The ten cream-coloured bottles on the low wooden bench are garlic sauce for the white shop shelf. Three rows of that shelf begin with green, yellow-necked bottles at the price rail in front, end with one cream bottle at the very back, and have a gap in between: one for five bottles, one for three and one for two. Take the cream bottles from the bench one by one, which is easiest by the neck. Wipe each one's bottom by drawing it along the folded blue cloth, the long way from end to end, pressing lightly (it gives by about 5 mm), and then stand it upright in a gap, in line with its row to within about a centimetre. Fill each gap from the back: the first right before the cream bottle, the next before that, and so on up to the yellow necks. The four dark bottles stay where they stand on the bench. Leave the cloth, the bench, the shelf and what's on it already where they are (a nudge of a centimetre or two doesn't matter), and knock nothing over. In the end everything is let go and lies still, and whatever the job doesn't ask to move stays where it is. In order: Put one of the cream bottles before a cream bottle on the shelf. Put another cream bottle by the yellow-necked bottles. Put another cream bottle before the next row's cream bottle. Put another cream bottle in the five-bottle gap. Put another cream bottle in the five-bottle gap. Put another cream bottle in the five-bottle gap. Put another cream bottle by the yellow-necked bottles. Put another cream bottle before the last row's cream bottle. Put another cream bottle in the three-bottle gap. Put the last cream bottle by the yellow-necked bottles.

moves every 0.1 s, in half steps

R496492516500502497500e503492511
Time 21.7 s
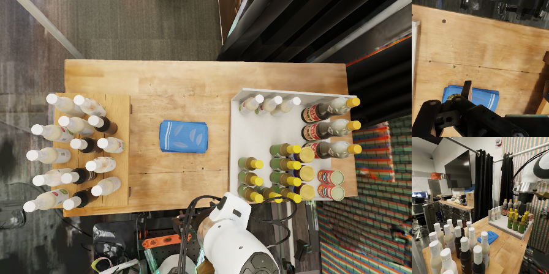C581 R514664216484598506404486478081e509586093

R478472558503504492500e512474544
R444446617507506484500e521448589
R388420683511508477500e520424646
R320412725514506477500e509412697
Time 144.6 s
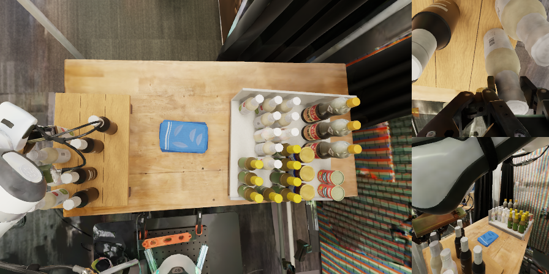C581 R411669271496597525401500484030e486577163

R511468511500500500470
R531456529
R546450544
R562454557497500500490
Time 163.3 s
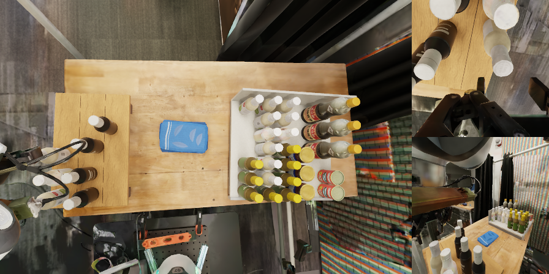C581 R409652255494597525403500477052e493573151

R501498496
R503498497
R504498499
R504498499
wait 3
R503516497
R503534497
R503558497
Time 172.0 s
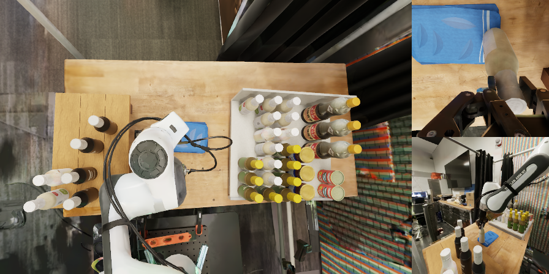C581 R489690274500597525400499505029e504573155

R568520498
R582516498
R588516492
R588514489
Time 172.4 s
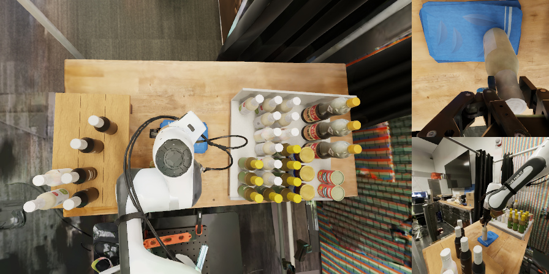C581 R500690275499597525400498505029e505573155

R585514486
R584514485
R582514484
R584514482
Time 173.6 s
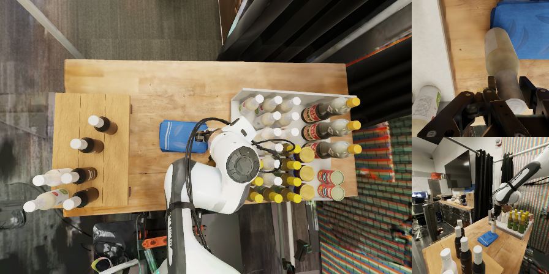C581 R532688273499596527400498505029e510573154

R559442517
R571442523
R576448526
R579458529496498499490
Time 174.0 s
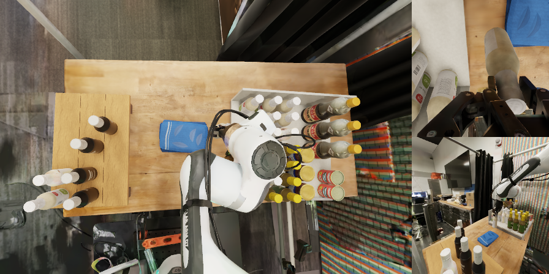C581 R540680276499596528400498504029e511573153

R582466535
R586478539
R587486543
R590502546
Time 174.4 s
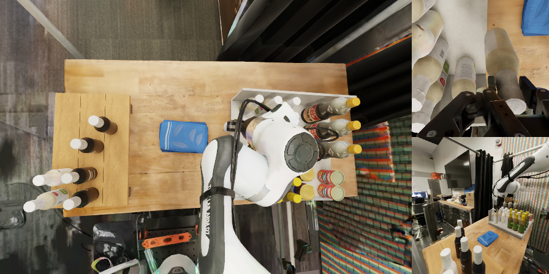C581 R551674280498596528400497503029e511573156

R593516546494498497490
R583532542494500497490
R572544536494500497490
R551548529493500496490
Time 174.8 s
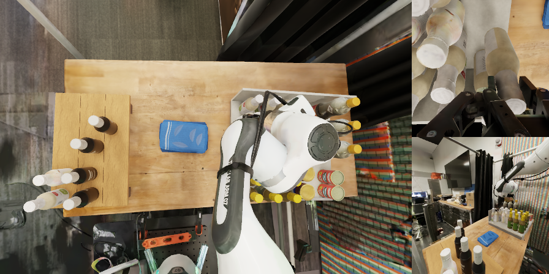C581 R564676285498596528400497503029e510576167

R534544520494500497490
R520532514
R513518510
R511510509
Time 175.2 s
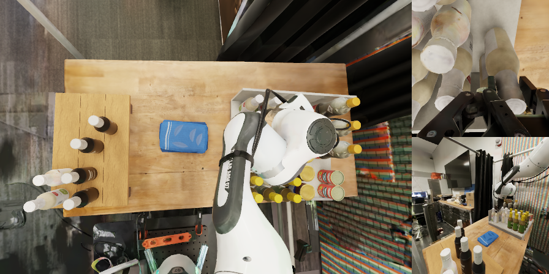C581 R566680286498596527400498502029e510578172

R510506507
R511506506
R510508504
R508508503
R504508504
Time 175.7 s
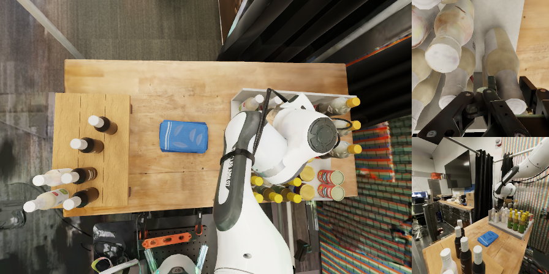C581 R567681287499596526400498502029e510579173

R501504504
hold
R499506501
R499510499
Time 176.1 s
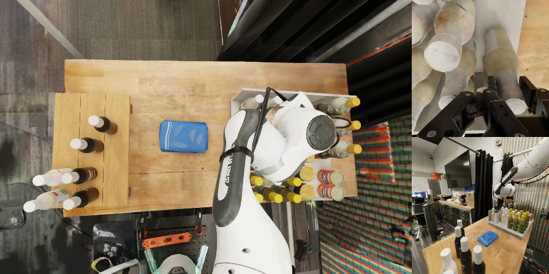C581 R567681288499597526400498503029e510579174

R499510496
R500508497
R500504497501500499523
R500506497501500499523
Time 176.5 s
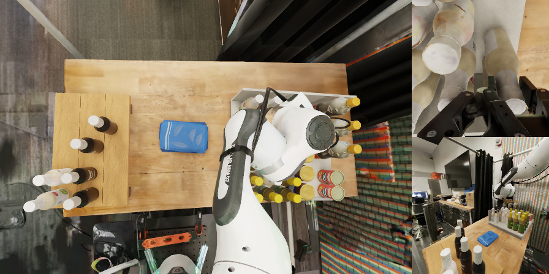C581 R567682288499597526400498503033e510579174

R500504497501500499524
R499504496500500500517
R499486496500500500508
R499466496
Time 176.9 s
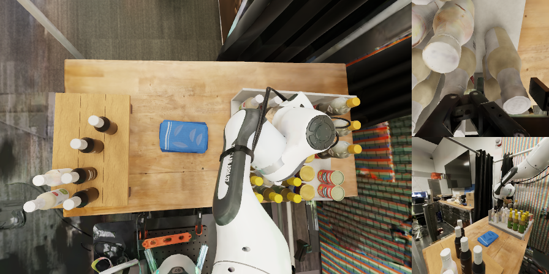C581 R567681288499597526400498503053e510579174

R499444496
R497426491
R497418486
R499418482
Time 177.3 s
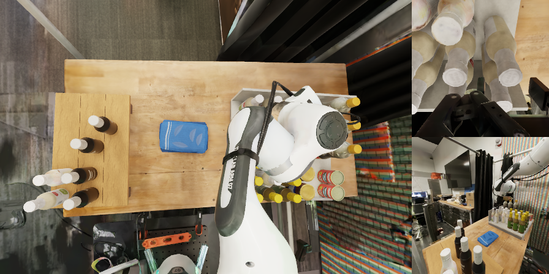C581 R567672290499596528400498502052e510578171

R500442480494502500500
R500468477493504499500
R500490480493504499500
R500502480493504499500
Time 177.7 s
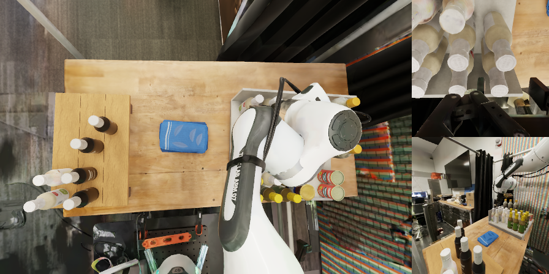C581 R567666290499596529400498502052e511577168

R499504482493504499500
R499504482493502499500
R499502484494502500500
R497500489
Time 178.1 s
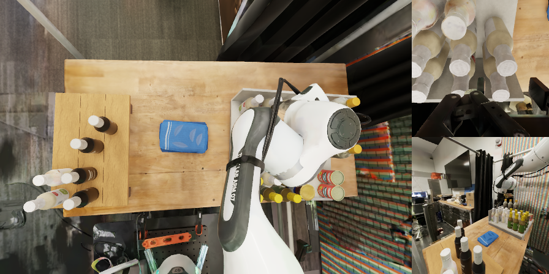C581 R567667288499596526400499503052e511577168

R496498493
R496498496
R496498499
hold
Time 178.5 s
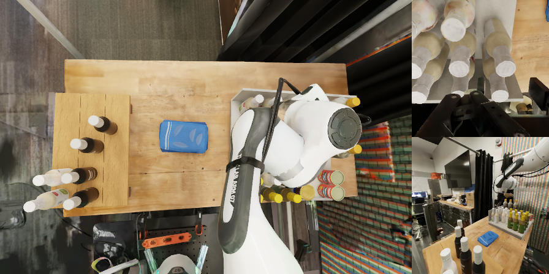C581 R567666287499597526400498503052e511577168

hold
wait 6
R494500503e499500499
R476500507e497498497
R449498514499500501500e493498496
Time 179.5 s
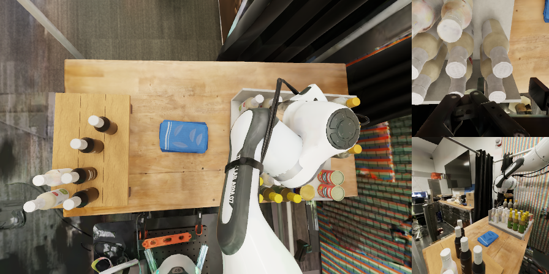C581 R565666287499597526400498503052e510576167

R415496519496502504500e489496494
R381492525494502506500e486496491
R348490526493502507500e482494487
R324488521491504508500e480492483
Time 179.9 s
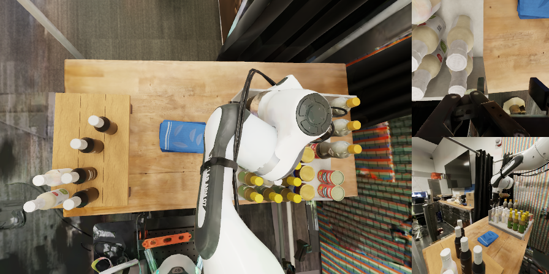C581 R547665291496597523400495503052e508576166

R302484513490504507500e479492479
R288482501489506506500e478492474
R275478489490506504500e478490472
R268474473489508503500e479490467
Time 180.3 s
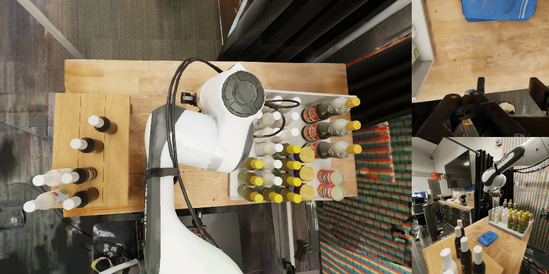C581 R519663293494598519400493505052e505575164

R264472457490508501500e480490463
R267468440490508499500e482490462
R273468426493510496500e485490459
R281466412494510494500e486490457
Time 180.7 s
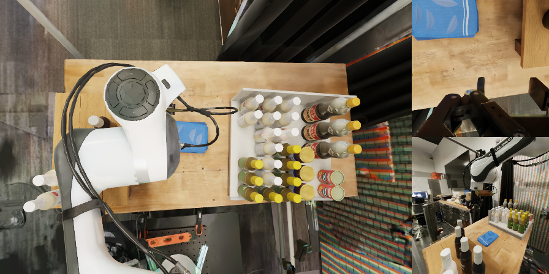C581 R477658285495599514401494509052e501573158

R293466401497512491500e489492457
R306464391500512492500e492492458
R323464386503512492500e495494458
R338466381506512492500e497494458
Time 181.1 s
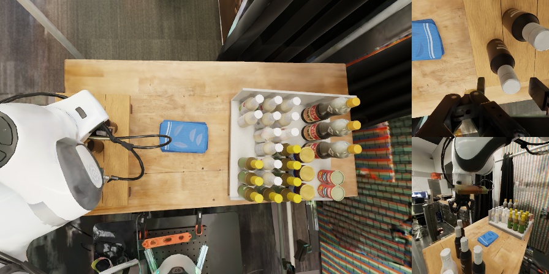C581 R448653271499599515401497513052e499572152

R358468382507514493500e500494460
R375470385510512493500e503496463
R393472392509512494500e504496468
R410476400509510494500e503498472
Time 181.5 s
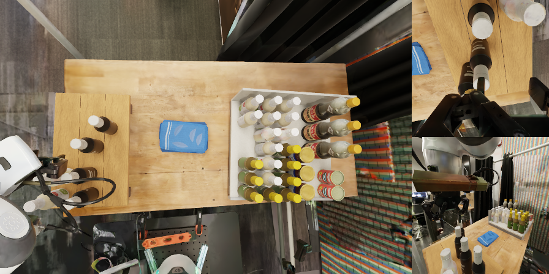C581 R424647252503598520402499519052e500572146

R427480412510510496500e504498476
R443484427509508497500e503498480
R459490445506508497500e502500484
R476494462503506497500e500500492
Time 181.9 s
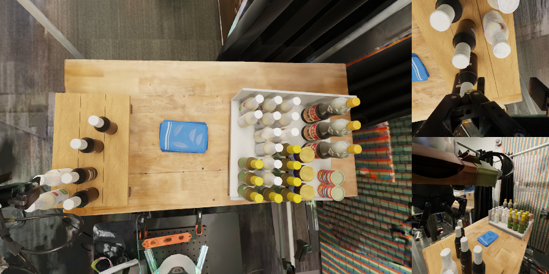C581 R415643240505597525403499523052e501571143

R490500482e499500496
R497502491
R499504496
R499506496
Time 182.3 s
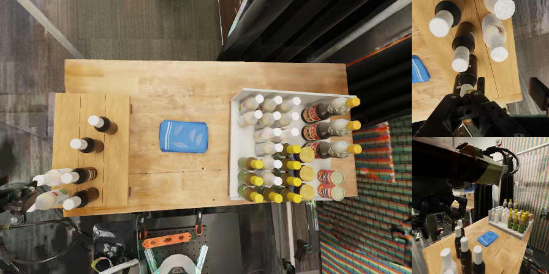C581 R414643239505597525403499524052e501571142

R499506496
R499506496
R499504499
hold
hold
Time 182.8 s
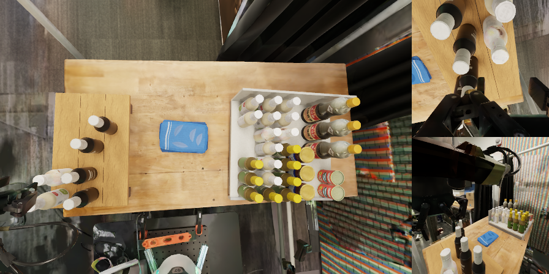C581 R414643238506597525403500524052e501571142

R499502504
R499502504
R499502504
R499500504
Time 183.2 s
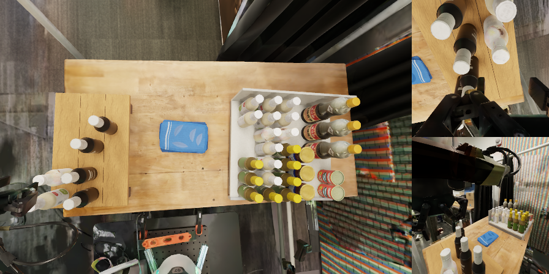C581 R414644238507597525403500524052e500571142

R497500503
R497498503
R496498501
R496498501
R497516503
R497536503
R497562503
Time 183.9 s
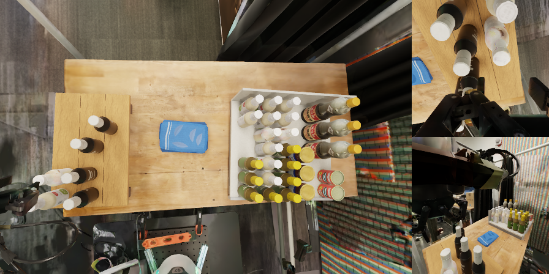C581 R414646238507597524403501524052e500571143

R497582503
R497594503
R499596501
R500586500504498504500
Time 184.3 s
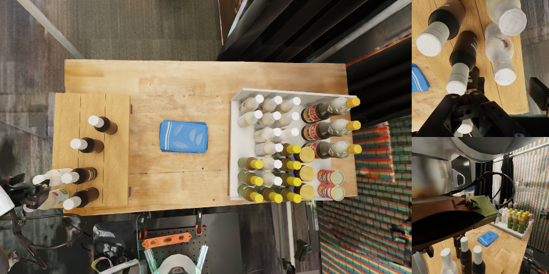C581 R414658239509597523403503524052e497572145

R500576500504498504500
R500558500504498504500
R500544500503500506500
R500528500503500506495
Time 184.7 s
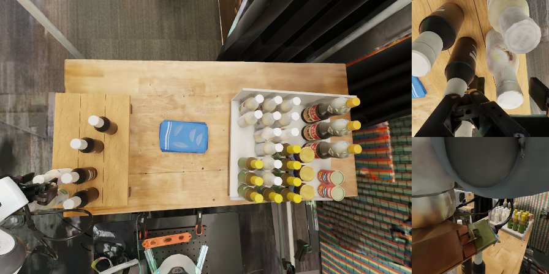C581 R414666239509597523403503524052e496572147

R500516500503500506495
R499508499503498506491
R499506499503498506495
R499506499503498506490
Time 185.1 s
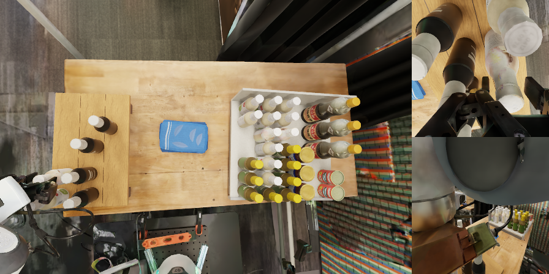C581 R414668239508597524403502524042e496572147

R501506499504500504494
R504504499503500503460
R506500497501500501463
R506496497501500501466
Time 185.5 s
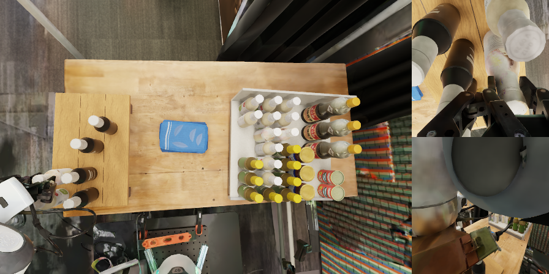C581 R414669239506597525403500524029e496572146

R504496499500500500471
R501478501500500500471
R500462506500500500471
R500436514
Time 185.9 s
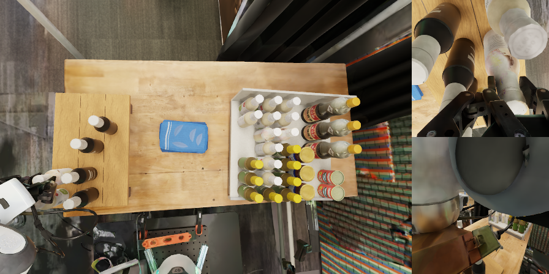C581 R414668239506597525403500524029e497572146

R500414523
R501400530
R501394535496496496490
R501396535494494497490
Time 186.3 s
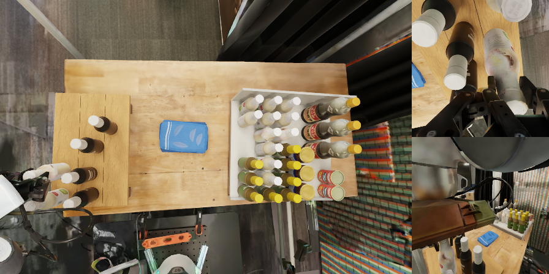C581 R415655243505596528403498525029e499571144

R501398535494492497490
R504402533492492497490
R507402530492492497490
R511402526490492499490
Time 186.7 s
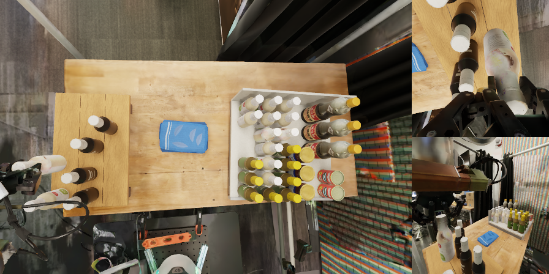C581 R418642249505596529403499523029e500571144

R513402524490492499490
R521404519492492500490
R528406514492492500490
R542418506492492500490
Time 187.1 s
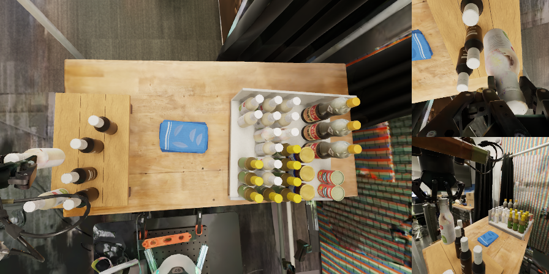C581 R423629253505596529402499521029e501571144

R555426499492492500490
R568446492492490500490
R575462485492490500490
R581484482492490500490
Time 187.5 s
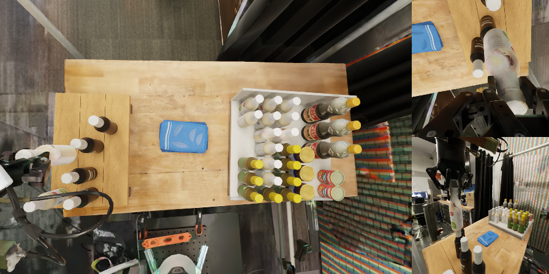C581 R434622254505596529402499519029e506571141

R582506481492490500490
R579528484492490500490
R574542492493490501490
R565552503496490501490
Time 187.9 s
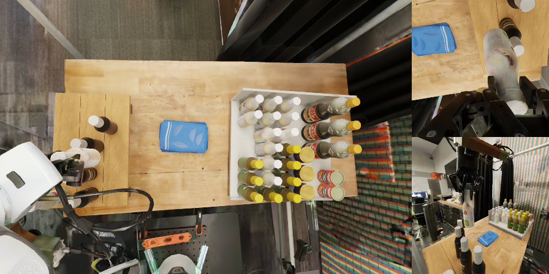C581 R447626253506596526402501517029e511572136

R556558515497490503490
R552562522500488503490
R548562526500488503490
R548564529501488501490
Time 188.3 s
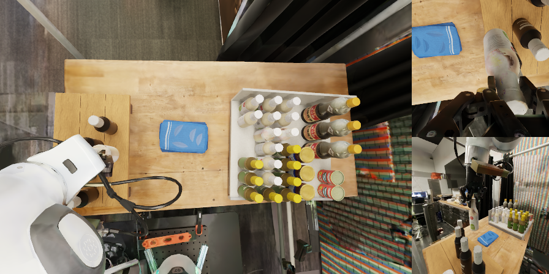C581 R455635255504597525401500515029e514572134

R546562530501490501490
R545562531501490499490
R546562533501490499490
R545564534501490499490
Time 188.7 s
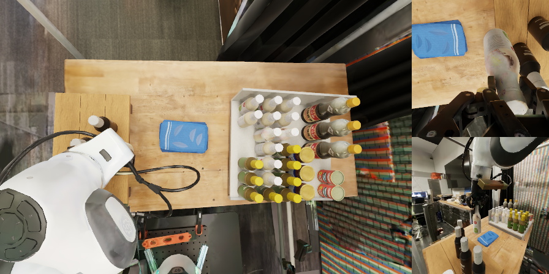C581 R464647259503597525401500512029e515572135

R544566538501490499490
R544568541501490499490
R544568544501490499490
R545568546501490499490
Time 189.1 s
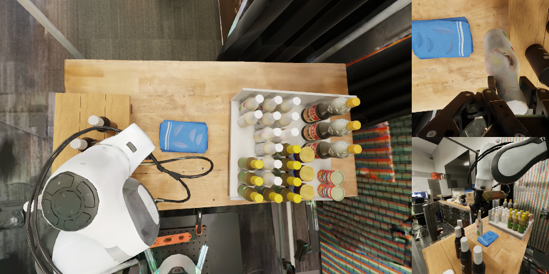C581 R471658263502597525400499510029e515572137

R545568546501490499490
R545570546501492499490
R545572546501492499490
R542572546501492499490
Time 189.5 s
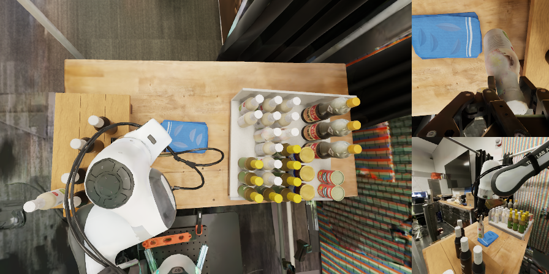C581 R479669267501597525400499507029e514572141

R539572543501494499490
R525550537
R518546533
R514540531
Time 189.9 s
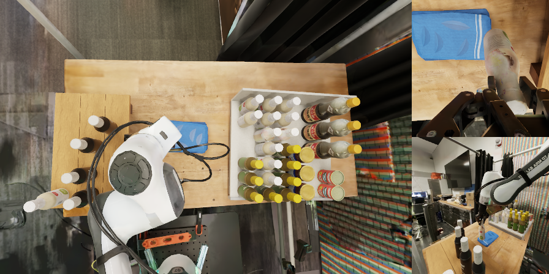C581 R484677270502597526400500506029e511572146

R514538531
R514534528
R511530526
R507524524
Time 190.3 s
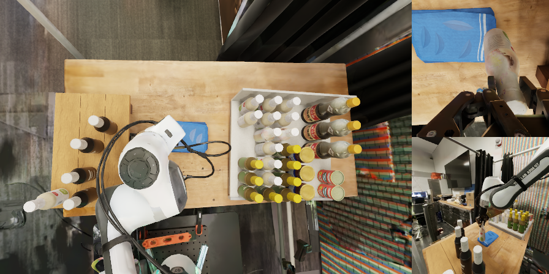C581 R486683271502597526400500506029e509572150

R504520524
R503518523
R504516521
R504518521
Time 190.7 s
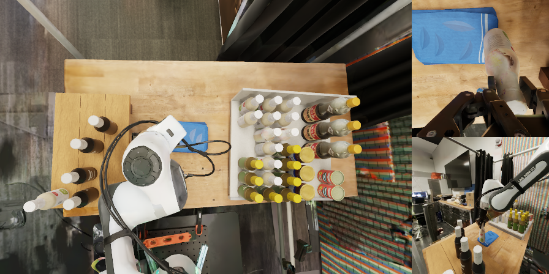C581 R487686272502597525400500506029e507572152

R503514520
R501508518
R498504518
R498500518
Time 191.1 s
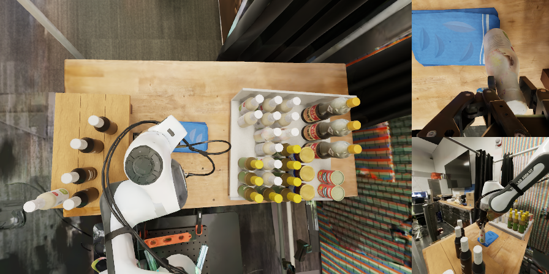C581 R487688272502597525400500506029e507572153

R498498518
R498498518
R500498517
R501496516
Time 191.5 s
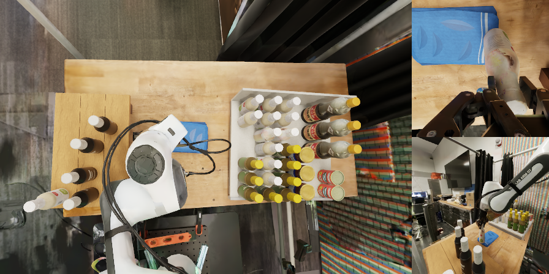C581 R487688273501597526400499505029e506572153

R501496513
R501496510
R501498504
hold
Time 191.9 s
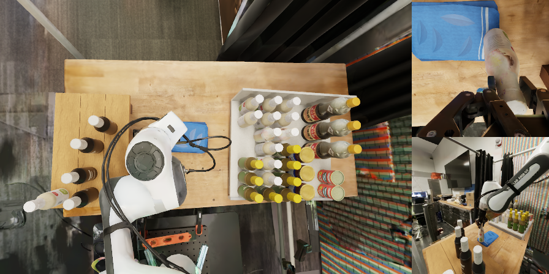C581 R487688275501596526400500505029e505573154

hold
R500500497
R499500496
R499500496
R499500496
R499500496
R499500496
R499500496
R500510494
R500522494
R509528494
R517530494501500501490
